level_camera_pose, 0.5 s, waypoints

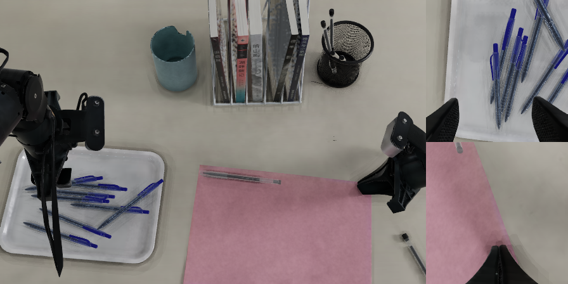R 241 839 287, -68 73 -3, 42 43 80, 0. L -251 750 298, 0 100 0, 8 0 -100, 63. Camera 853, -2 92 40, 100 2 0
R560710322432573497542543580000 L437687325500600500508500400063

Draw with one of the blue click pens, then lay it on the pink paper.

R560711321432573495542544580000 L432686323500600500512500401063
